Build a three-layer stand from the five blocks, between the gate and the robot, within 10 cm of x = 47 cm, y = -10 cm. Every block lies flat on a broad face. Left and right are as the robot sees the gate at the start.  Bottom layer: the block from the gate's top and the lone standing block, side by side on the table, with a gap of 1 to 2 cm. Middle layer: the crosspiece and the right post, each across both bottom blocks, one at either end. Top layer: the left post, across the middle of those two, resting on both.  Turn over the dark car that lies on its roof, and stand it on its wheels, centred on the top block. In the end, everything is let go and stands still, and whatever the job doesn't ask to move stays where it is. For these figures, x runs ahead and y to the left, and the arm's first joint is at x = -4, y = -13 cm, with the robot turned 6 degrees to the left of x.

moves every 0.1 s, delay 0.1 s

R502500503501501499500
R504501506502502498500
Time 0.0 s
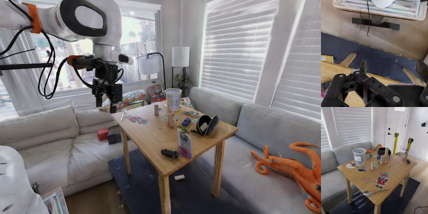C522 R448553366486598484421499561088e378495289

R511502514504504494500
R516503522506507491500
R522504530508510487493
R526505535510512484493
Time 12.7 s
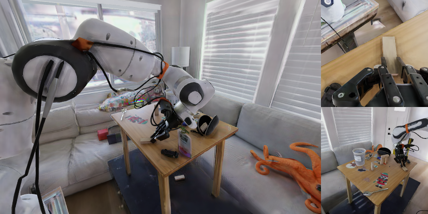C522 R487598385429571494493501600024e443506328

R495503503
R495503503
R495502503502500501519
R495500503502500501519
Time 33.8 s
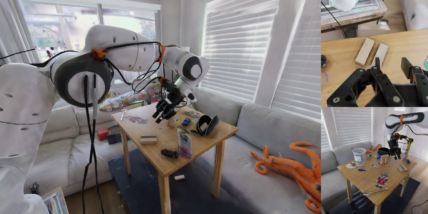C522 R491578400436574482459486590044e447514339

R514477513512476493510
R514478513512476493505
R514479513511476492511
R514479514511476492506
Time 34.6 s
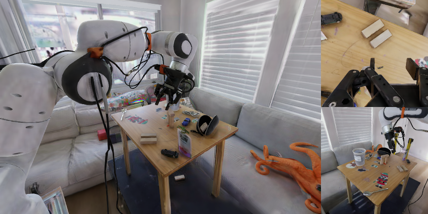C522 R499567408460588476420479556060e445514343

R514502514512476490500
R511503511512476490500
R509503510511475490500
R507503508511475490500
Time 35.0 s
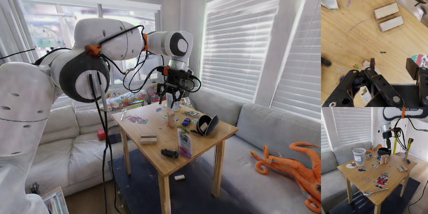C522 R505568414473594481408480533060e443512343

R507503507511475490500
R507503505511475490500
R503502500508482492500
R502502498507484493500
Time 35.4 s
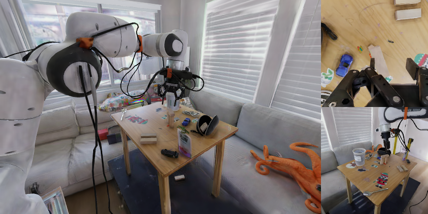C522 R509569419485598487401486508060e439508341

R501502499507485493500
R502502500507485493500
R499502498505489495500
R499502497505489495500
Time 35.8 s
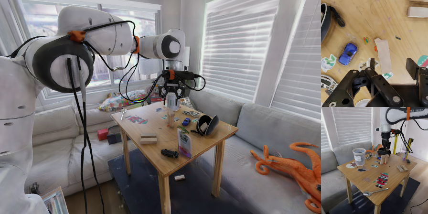C522 R511570421492599493401492494060e436505338

R500502499505489495500
R500502500505488495500
R499501499505490495500
R498501498504491496500
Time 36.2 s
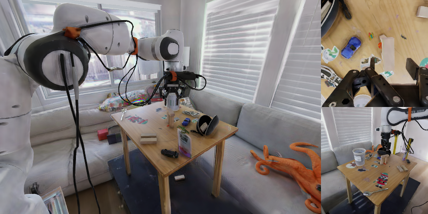C522 R513570423496600497401496483060e434504336

R496500496503494497500
R495499496502496498500
R494499496502498498500
R494499496
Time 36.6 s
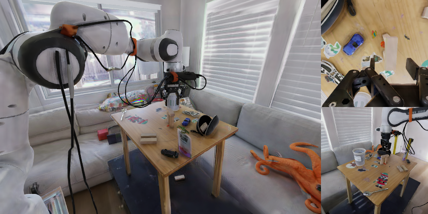C522 R513571423499600499402498478060e433503335

R494499496
R494499495
R495500495
R495500496
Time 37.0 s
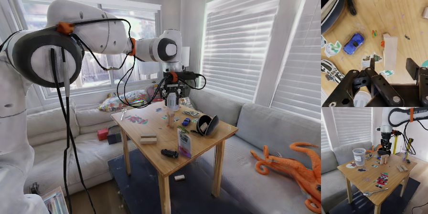C522 R513570423500600500403500477060e432502334

R496501499
R498501501
R499501502
R500501502
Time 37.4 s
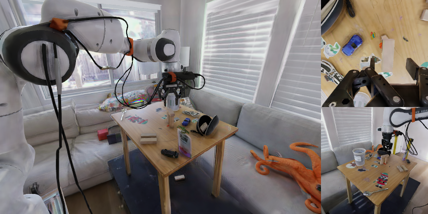C522 R512570422501600500403501477060e430500333

R501500502
R501500502
R501500502
R501500502
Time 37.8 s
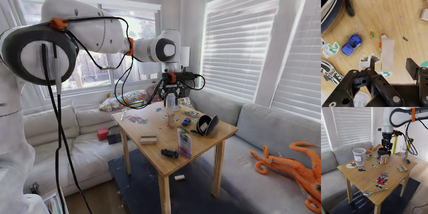C522 R512570422500600500403500477060e431500333

R501500502
R501500502
R501500502
R501500502
R501500502
R501500502
R501500502
R501500502
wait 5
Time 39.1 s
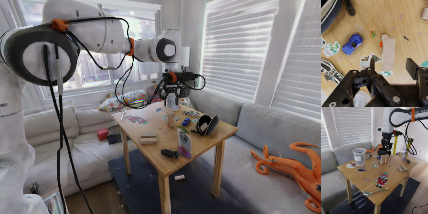C522 R512570422500600501403500477060e431501333

hold
hold
hold
hold
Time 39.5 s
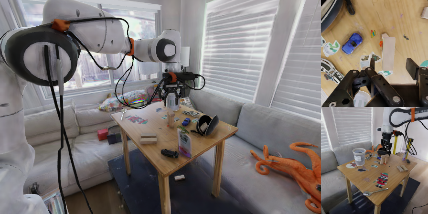C522 R512570423500600501403500477060e431501333

hold
R500508498
R500515498
R500520498
R500518498
R501516498
R501514498
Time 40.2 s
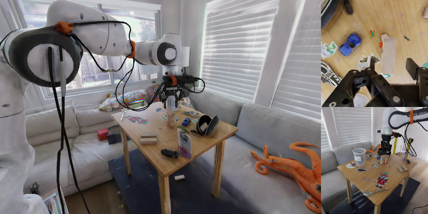C522 R512575423499600500403499477060e432501334

R501513497
R501513497
R501513497
R501513497
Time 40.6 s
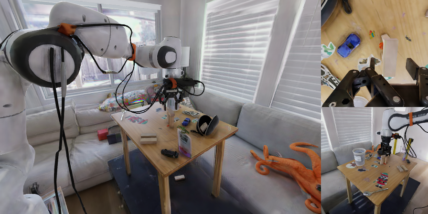C522 R512578423498600500403499477060e432502334

R501512497
R501509496
R501506496
R501504496
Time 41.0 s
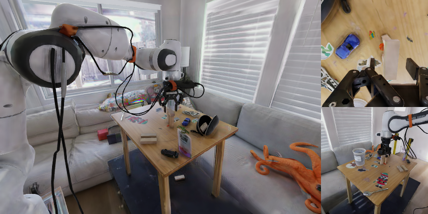C522 R512580423498600500403498477060e433502334

R501503497
R501503497
R501502496
R500501496
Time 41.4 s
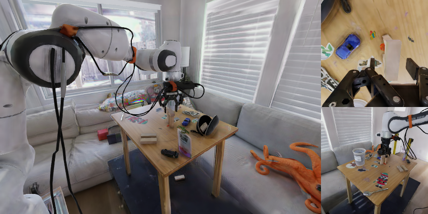C522 R512581423499600501403499477060e432502334

R499499496
R499497497
R499497497
R499498498
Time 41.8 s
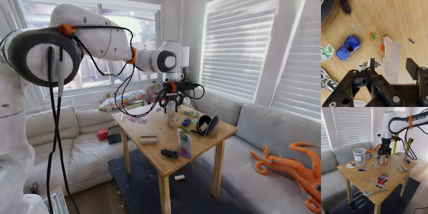C522 R512581423500600501403500477060e432501334

hold
hold
hold
R502501501
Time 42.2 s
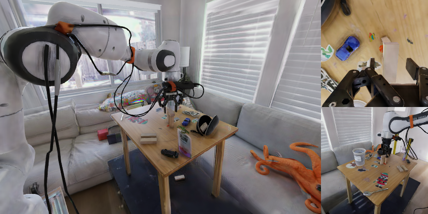C522 R512581422500600500403500477060e431501333

R502501501
R501500501
R501500501
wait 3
R501500502
R501500502
R501500502
R501500502
R501500502500500501460
R501500502500500501460
R501500502500500501460
R500500501500500501460
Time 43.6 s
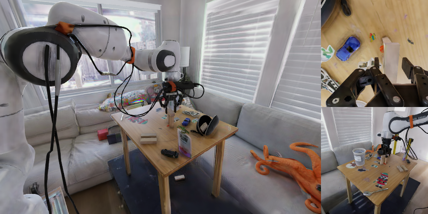C522 R512581422500600500403500477042e431501333

R500500500500500501463
R499500500499500501473
R498500499499500501475
R498500499499500501475
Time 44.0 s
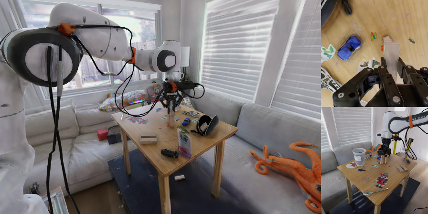C522 R512581423500600501403500477025e432501334

R498497499499500500475
R499495499
R497489497
R495485494
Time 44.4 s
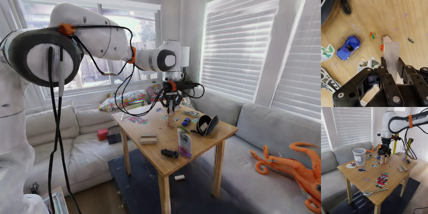C522 R512580423500600500403500477025e432501334

R486486485500502500490
R477488476500504500490
R467495468500505500490
R459502460501506500490
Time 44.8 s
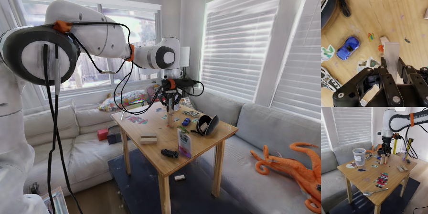C522 R510578421500600499402500479025e429500333

R457507458501506500490
R458511456502507499490
R458513456503507499490
R459515456503507499490
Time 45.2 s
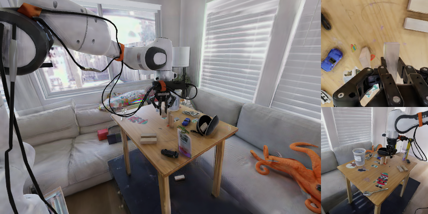C522 R500579412498600497401498483025e419495327

R459515455503507498490
R459515456503508498490
R460514457503508498490
R461514458503508497490
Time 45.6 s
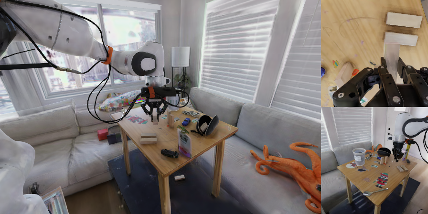C522 R489583402497600497401497488025e407491322

R464513460504507497490
R471510468504506497490
R477508474504505497490
R482506480504504498490
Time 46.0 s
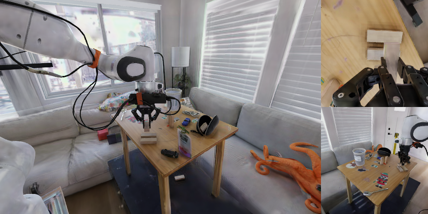C522 R481586393498600497400498493025e396490316

R487505486504503498490
R492504491504503499490
R494503495504502499490
R496503496504502499490
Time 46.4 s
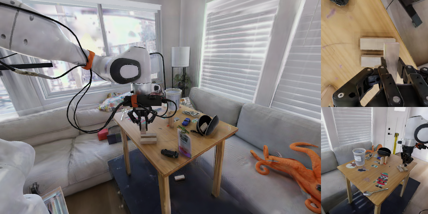C522 R478587390499600497400499495025e392490314

R496507497504502499490
R496510497504501499490
R496514496
R497514497
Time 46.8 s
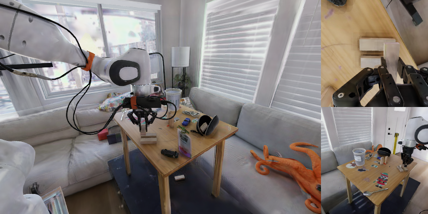C522 R478589390499600498400499496025e391490314

R497514498
R497513499
R497512499
R498512500
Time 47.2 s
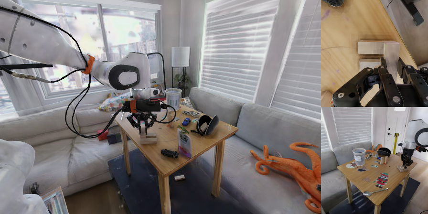C522 R477592389499600499400499496025e391490314

R498512500
R499511501
R499509501
R499507501
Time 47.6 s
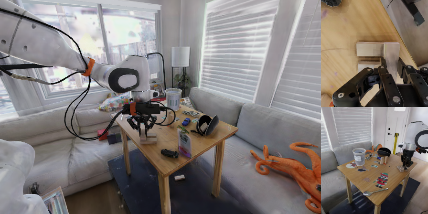C522 R477594389500600499400500496025e391490314

R499505501
R499504501
R499504501
R499504501
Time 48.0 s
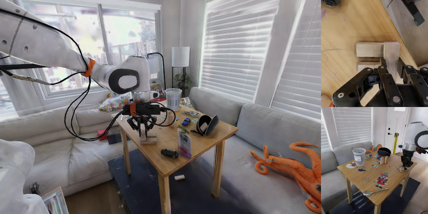C522 R477595389500600499400500496025e392490314

R499503501
R499502500
hold
hold
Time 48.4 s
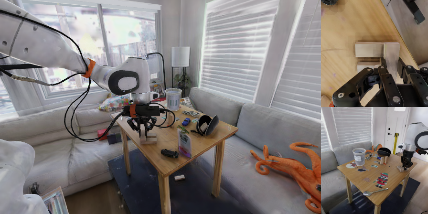C522 R477596389499600500400499497025e392490314

hold
hold
hold
R500499499500500499518
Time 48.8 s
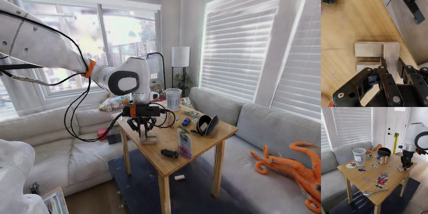C522 R477596389499600500400499496025e392490314

R500499499500501499518
R500499499499501500518
R500499499499501500510
R500496499
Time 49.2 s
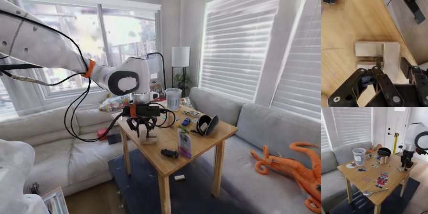C522 R477596389500600501400500496042e392490314

R500494499
R500486499
R500479499
R502473501501504499500
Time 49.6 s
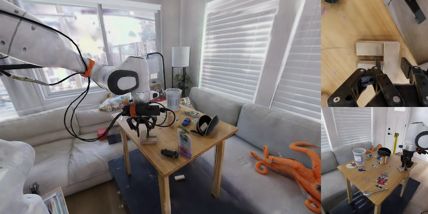C522 R477594389500600501400500496042e391490314

R504470503503506499500
R508475507506511498500
R511480510509516497500
R515486513511519495500
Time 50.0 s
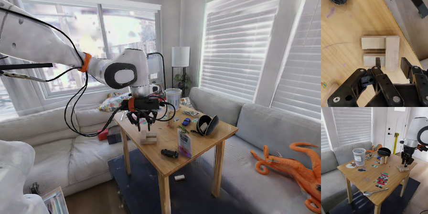C522 R479587391504600506400504501042e388490312

R518491516513521494500
R519495515513523493506
R519497513514523493506
R519496513514524493506
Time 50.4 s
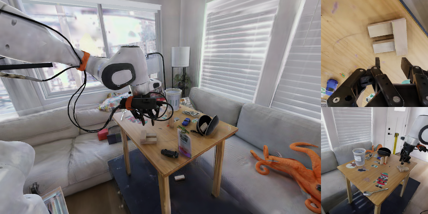C522 R484583396513597518403508521046e386491311

R518496513514523493500
R518496513514523492500
R518496514514523492500
R517496514513523493508
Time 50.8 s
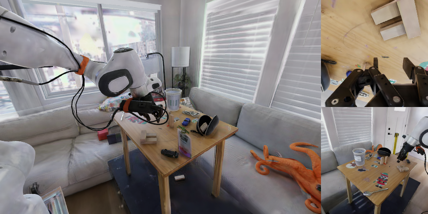C522 R491581401526592530411511544050e384491311

R517496514514523493508
R518496514514523493506
R519497514514523494500
R513500510510517496500
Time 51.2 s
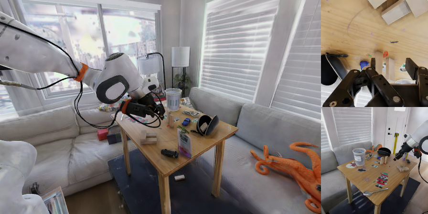C522 R496579406541584536424510564058e383491313

R513501511509515497500
R513501511508513497500
R514501512508513497500
R511503510505510498500
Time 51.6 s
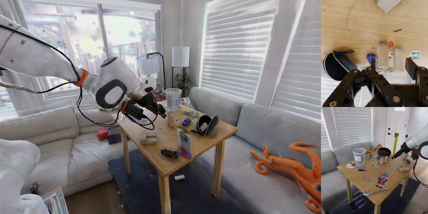C522 R500577408551578537435506576058e382492317

R510504510505508498500
R510503510505508498500
R510503510505508498500
R509503509504508498500
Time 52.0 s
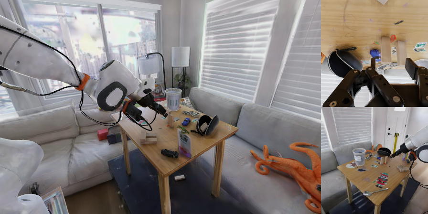C522 R502576410557574537442503582058e382492320

R508503509504506499500
R507502509503506499500
R506502507502504500500
R504502507
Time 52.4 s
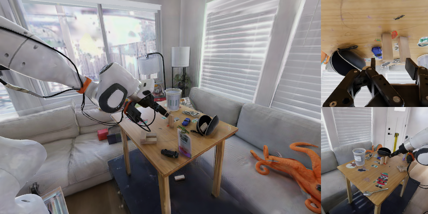C522 R504577411560571536448501585058e382493324

R503500506
R503500506
R503499507
R503499507
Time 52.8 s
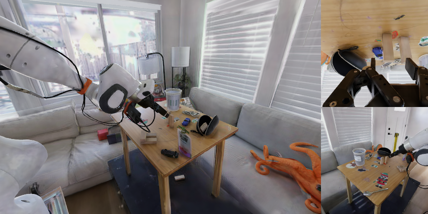C522 R504577411561571536449500586058e382493325

R502499506
R502500505
R501501503
R501502502
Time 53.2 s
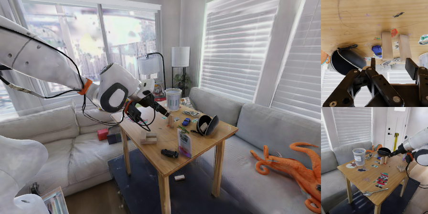C522 R505576412561570536450500586058e382493325

R500502501
hold
hold
hold
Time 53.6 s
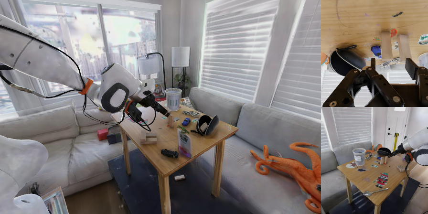C522 R505577412561571536449500586058e383493325

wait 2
R501502500
R502504501
R506509503
R509514506
R512517508
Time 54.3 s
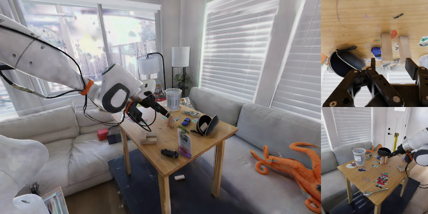C522 R505579413560572535449501586058e384493326

R514516509
R513513508
R511509508503500499500
R509507508503500498500
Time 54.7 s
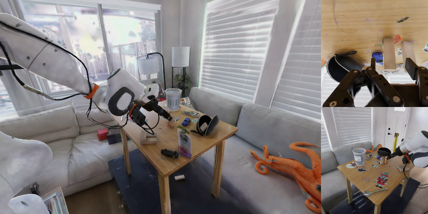C522 R508584414560572534450502586058e389493330

R507505508503500498500
R506505507
R505503505
R505502505
